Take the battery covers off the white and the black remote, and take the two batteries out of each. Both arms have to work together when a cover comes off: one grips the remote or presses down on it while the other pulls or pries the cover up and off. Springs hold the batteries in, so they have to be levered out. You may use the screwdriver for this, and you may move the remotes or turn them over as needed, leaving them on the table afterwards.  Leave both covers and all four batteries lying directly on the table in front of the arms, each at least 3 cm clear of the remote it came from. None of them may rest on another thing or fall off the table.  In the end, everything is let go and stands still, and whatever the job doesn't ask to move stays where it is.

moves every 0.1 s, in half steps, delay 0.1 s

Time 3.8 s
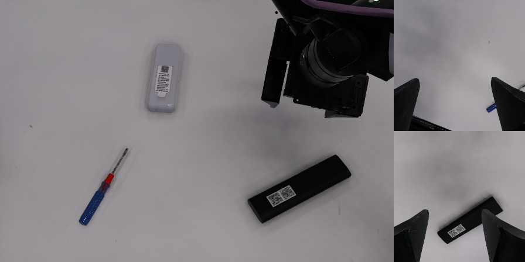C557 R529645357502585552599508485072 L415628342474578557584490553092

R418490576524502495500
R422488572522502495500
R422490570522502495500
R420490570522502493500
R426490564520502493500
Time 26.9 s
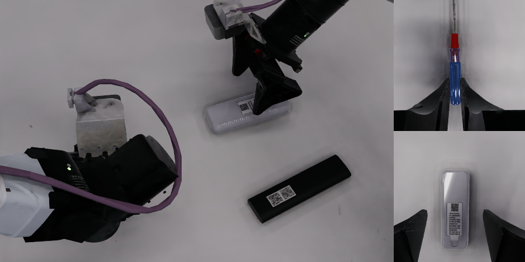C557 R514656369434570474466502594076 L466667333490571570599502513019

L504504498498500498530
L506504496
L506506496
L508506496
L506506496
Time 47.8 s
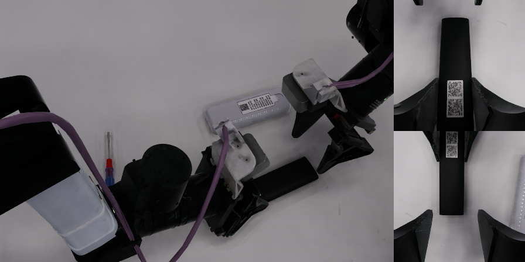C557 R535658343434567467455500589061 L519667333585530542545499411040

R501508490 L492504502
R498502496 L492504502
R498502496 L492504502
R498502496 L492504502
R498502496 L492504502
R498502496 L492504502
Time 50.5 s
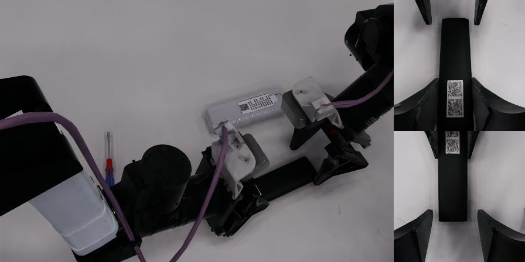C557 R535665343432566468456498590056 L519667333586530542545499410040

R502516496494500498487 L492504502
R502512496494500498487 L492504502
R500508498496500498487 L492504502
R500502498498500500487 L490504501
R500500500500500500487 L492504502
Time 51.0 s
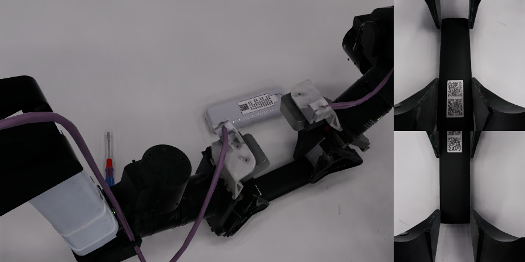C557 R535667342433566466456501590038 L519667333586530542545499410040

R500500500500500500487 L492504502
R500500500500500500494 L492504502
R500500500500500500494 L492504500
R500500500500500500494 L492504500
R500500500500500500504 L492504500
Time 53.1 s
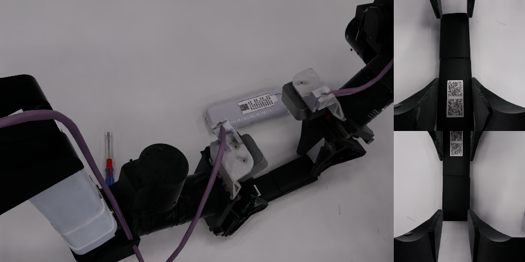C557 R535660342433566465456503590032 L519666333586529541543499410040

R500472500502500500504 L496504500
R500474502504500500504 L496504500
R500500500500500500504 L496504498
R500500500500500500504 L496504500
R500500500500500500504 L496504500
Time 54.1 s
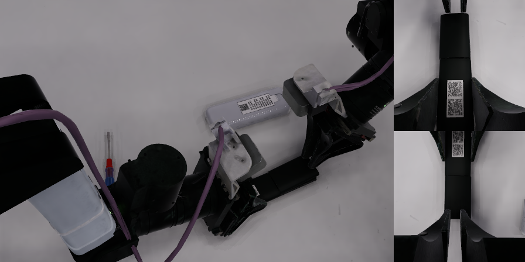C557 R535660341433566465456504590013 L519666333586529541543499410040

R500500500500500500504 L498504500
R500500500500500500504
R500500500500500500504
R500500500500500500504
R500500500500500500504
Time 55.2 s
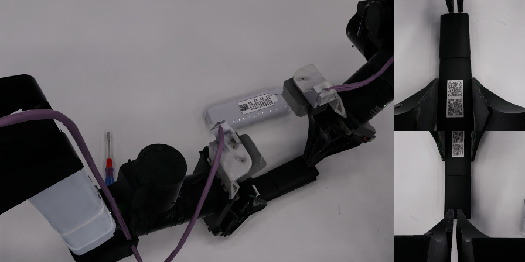C557 R535660341433566465456504590038 L519666333586529541543499410040

R496500502504502500520
R496500502504502500516
R496498500504502500508 L498504498
R496504504506502502500
R496510506506502502500
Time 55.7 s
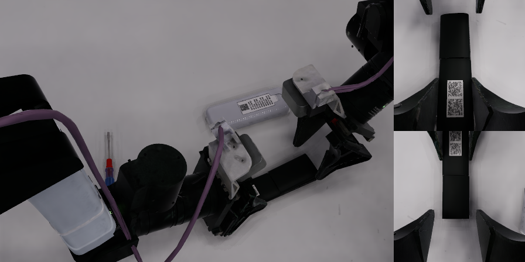C557 R535660342433566466457503590057 L519666333586529541543499410040

R496518508506502502500
R496520506
R496522504
R496518502
R498518502
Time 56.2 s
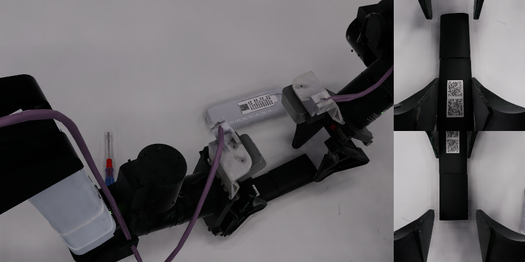C557 R535663343432567469458499591057 L519666333586529541543499410040

R498522498
R498522496496500500500
R498520492494500500500
R498518492492500500500
R498518492492500500500
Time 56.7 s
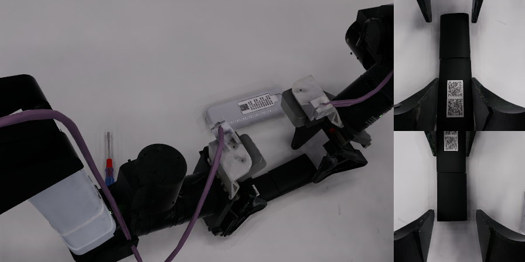C557 R535665343432567470458498591057 L519666333586529541543499410040

R498516492492500500500
R498514494494500500500
R498512494
R498512494
R498512494
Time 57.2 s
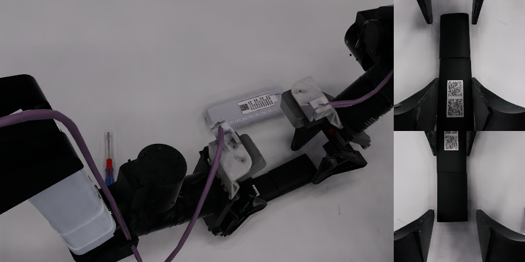C557 R535665343432567469458499591057 L519666333586529541543499410040

R498510494
R498506496 L498504500
hold
hold
hold
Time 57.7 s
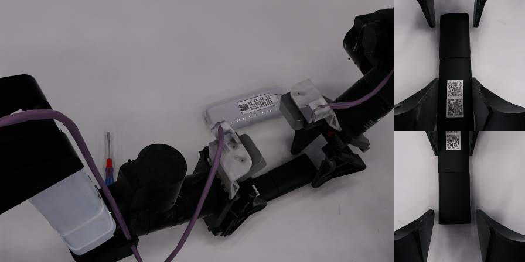C557 R535667342432566468458501591057 L519666333586529541543499410040

R500500498500500500494
R500500498500500500494
R500500500500500500487
R500498500500500500487
R500498500500500500487
R500498502500500500487 L498504500
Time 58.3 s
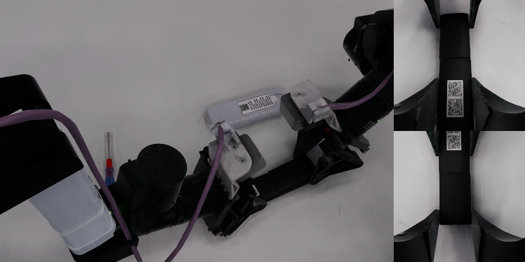C557 R535667342432566468458501591040 L519666333586529541543499410040

R500498502500500500487
R500498500500500500487
R500498500500500500494
R500498500500500500494
R500498500500500500494
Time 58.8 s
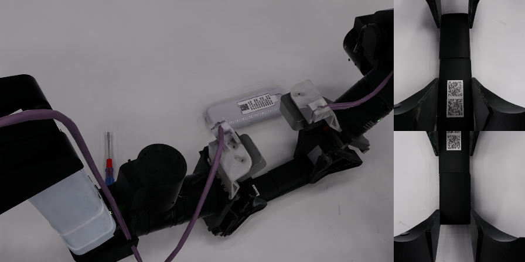C557 R535667342432566468458501591039 L519666333586529541543499410040

R500498500500500500504
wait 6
R500496498
R500492496498500500500
R500484496
R500476494
R500466492496500498500
R500454492
R500444494
R502444498
R500454504504498500500
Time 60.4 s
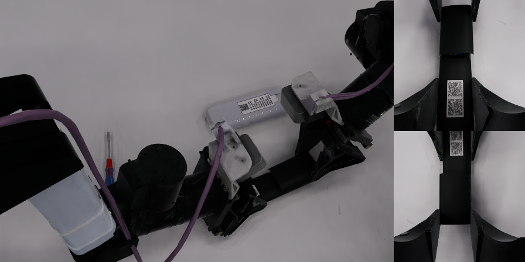C557 R535661341432565466459504591039 L519666333586529541543500410040

R500464506506498500500
R500476506506498500500
R500482506506498500500
R500484508508498500500
R497486510508498500500
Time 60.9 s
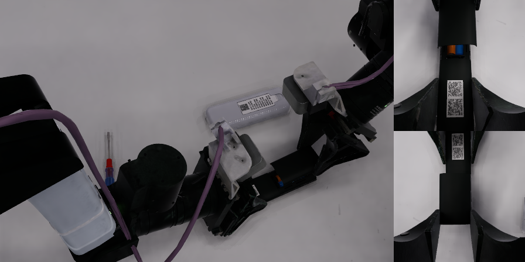C557 R535658341432565466459505591039 L519666333586529541543500410040

R497486510508498500500
R497486510508498500500
R500488508508498500500
R500494504
hold
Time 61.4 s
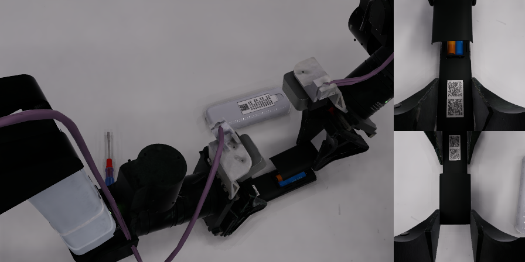C557 R534656342432566468459502591039 L519666333586529541543500410040

hold
R502504500
R502504500
R502504500
R502504500
R502504500
R502504500
R502504500
R502504500
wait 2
R508500508500506502500
R513498517498512504500
R532496540498526508500
R547492559497540512500
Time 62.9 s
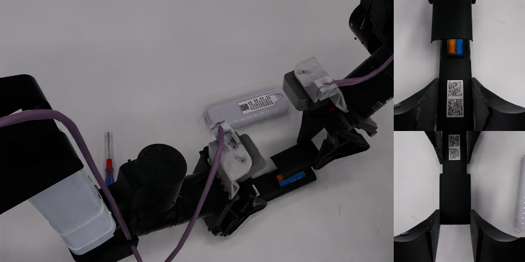C557 R535656343432566469460501592039 L519666333586529541543500410040

R560492575497548516500
R558494583497552518500
R538496568497542516500
R537502566497540516500 L496502498498500504490
R540504570499542518500 L496502498
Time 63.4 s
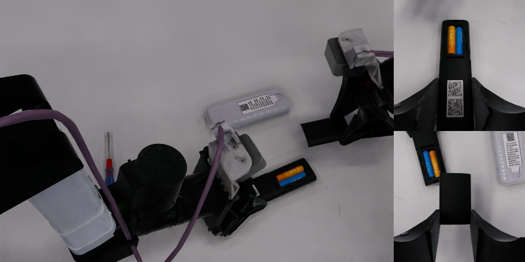C557 R547656354424563488485500599039 L519666333586529541543500410040

R537502564499538518500 L496502498496500504490
R541514564499538516500 L498490500
R535522558501532514500 L500478500498500500490
R524532545501526512500 L500468500
R516540531499518512500 L502462498
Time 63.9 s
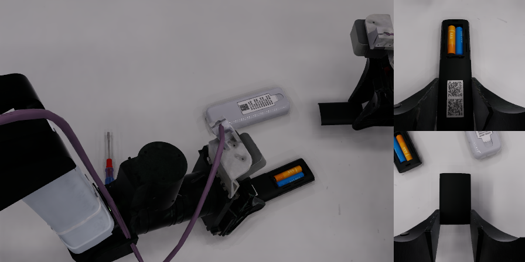C557 R555660363420560503503499600039 L518667333585532541543499410040

R507540516497512510500 L506446500
R500538504493508512500 L510430501502500494490
R498534498493508510500 L516412501505502490490
R498528496493508510500 L522394499507506486490
R498522494493508510500 L526382507509514480490
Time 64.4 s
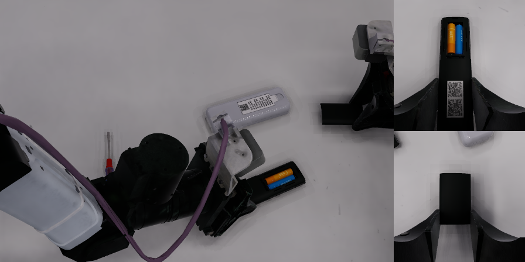C557 R556666365420560505505498600039 L514665331582542540544498410040

R498518496493508510500 L527370515513524475490
R498514496493508510500 L520362541516534469490
R498510494493508510500 L532366540518530465490
R498510494493508510500 L529358550522538461490
R496508494491508512521 L542366530524534461490
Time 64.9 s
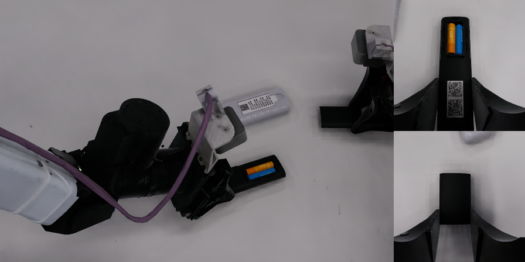C557 R556667365420560505505498600039 L507662336582547532539494408040

R498506496493508510521 L534360540526540459490
R498502500496506508518 L540362538528530459490
L546366531530526462490
L536364542532528462490
L527364550532530464490
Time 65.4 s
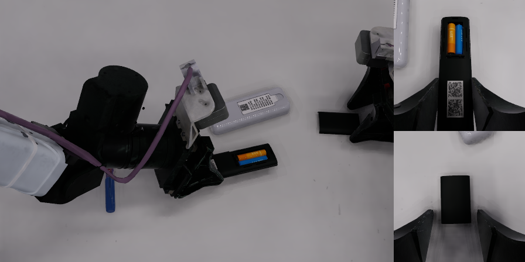C557 R555668364418556506509502600059 L504660339587545522529490405040

L529364552532526464490
L521364563534526466490
L515372563532532468490
L504372572532534468490
R500496496 L493378586534532470490
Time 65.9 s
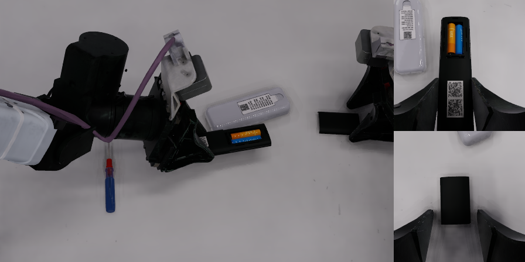C557 R555668364417556507509502600059 L499652350591538517523490403040

R500490494496498498500 L492390578531536474490
R500488492 L497402560529536476490
R500474492 L495404564527534477490
R500458496498500498500 L489406565525534479490
R502458500 L499412552525530481490
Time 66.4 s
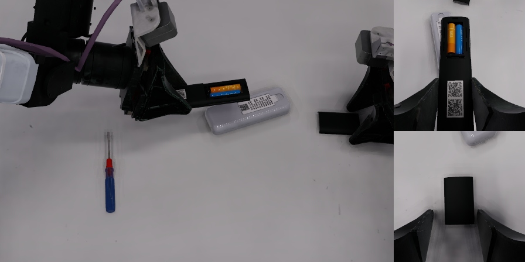C557 R555668362417556504509506599059 L492646363594534509513490401040

R501444512504502498500 L502420546521522483490
R499434520508504498500 L504430532517518485490
R489432525512512499500 L513432525517516485490
R479434527514518499500 L517430527521514483490
R463444524516524501494 L521428519525514483490
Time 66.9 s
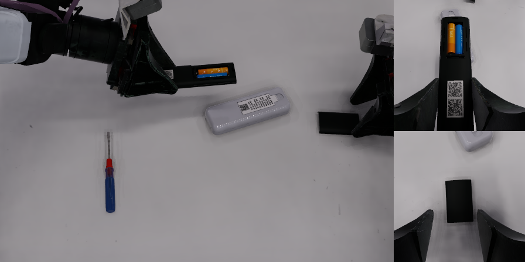C557 R555661364418556510514504599059 L488645368594535505511487401040

R447458517514526505494 L525426517527514481490
R437470511512528507487 L527424521527514481490
R437470515514530507491 L527422523529514480490
R437466521516534507494 L525426521527512481490
R438464527518538505500 L519444515523510485490
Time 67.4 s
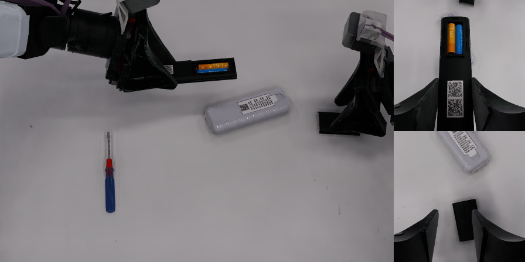C557 R544658360418553522528504596046 L489641370595531504507490401040

R433462522518538507500 L514464509517506491490
R427460516517536511500 L510474507512504495490
R445462521517530511500 L506482506510502497490
R454466534522540505500 L504488506508500498490
R462472542524552499500 L500494504
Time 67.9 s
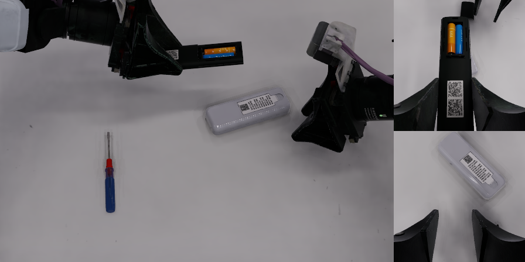C557 R532656357420549534541505591046 L491637371596527502504496400040

R450476533524556499500 L500496500
R442468529526558501500
R442460533528560507500
R442456533528560509500
R442454531527562513500
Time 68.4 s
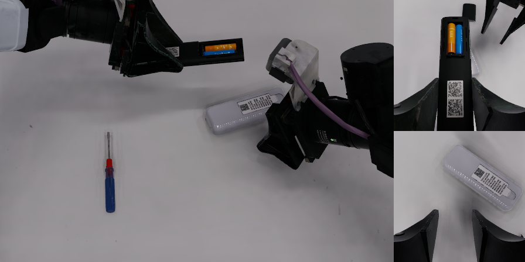C557 R519659353431552551559499581046 L491636372597526503503498400040

R442452531527562513500
R440460527525562515500 L498506500
R443464523523562515500 L498508500
R439456525525562517500 L498508500
R428440528527564519500 L498508500
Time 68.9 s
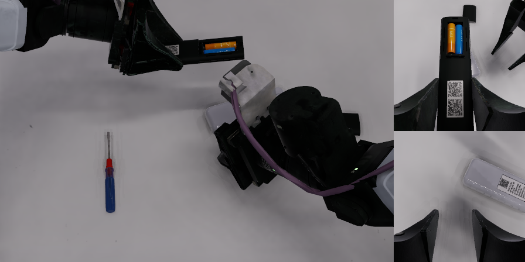C557 R507663348445551566574494567046 L491636372597526503503498400040

R418426530531564526500 L498508500
R415424526531564528500 L498508500
R445434525527554525500 L498508498
R447438519525554523500 L498506498
R445444513523552523500 L498506498
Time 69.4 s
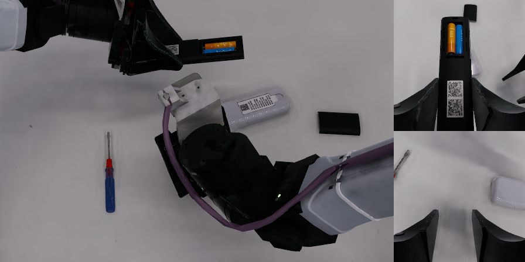C557 R492659347459541581587493548046 L491636372596526504504499400040

R447446511521546519500 L498506498
R444454501519542517500 L500506496
R452460499517544515500 L500506496
R446458499519544515500 L500506496
R444462493517542515500 L500506498
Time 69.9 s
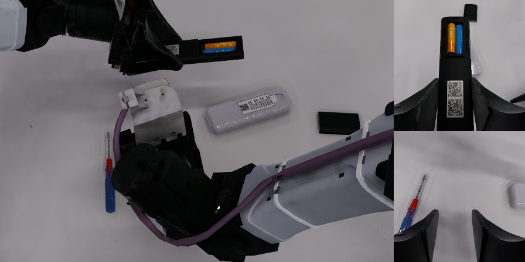C557 R478657346471534589595496532046 L491636372596526504504499400040

R470464496515536513500 L500506498
R480466501515534511500 L500504498
R486468501516532509500
R478468499516530507500
R482468497516524507500
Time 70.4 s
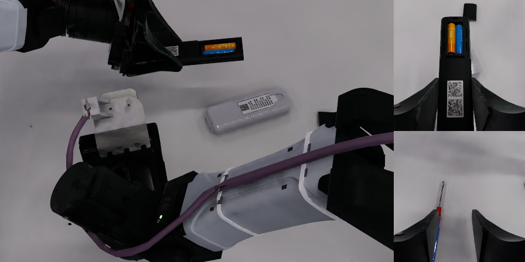C557 R470657345480532593598499521046 L491636372596527503504498400040

R490474497516520503500
R498476500516518501500
R494478500514518501500
R492478498514516501500
R492472498514514503500
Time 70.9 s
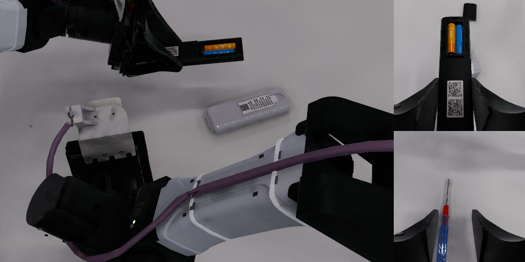C557 R468659344485532593598497517046 L491636372596527503504498400040

R496474500516512503500
R496476502516512505500
R496472504516512505500
R494468502516512507500
R494462502518512507500
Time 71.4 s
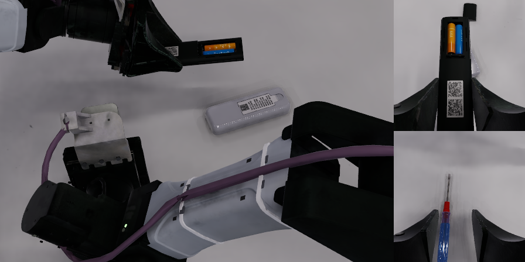C557 R468662343486533593598495517046 L491636372596527503504498400040

R494458504518510509500
R494460504518510507500
R496460504518510507500
R496462504516510505500
R500468504514510505500
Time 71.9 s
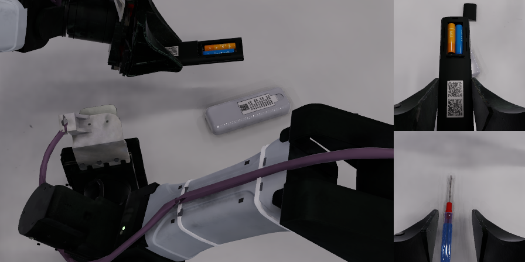C557 R466659343486530594599497516046 L491636372596527503504498400040

R504478506510508503500
R510490507506506498500
R510498507
R506502502
R504504502
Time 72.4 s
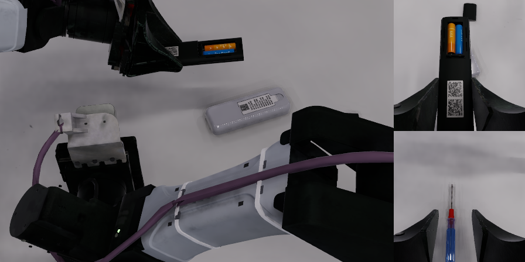C557 R466656343489525596599498512046 L491636372596527503504498400040

R502504500
R502504500
R502504500
R502504500
R502504500
R502504500
R502504500
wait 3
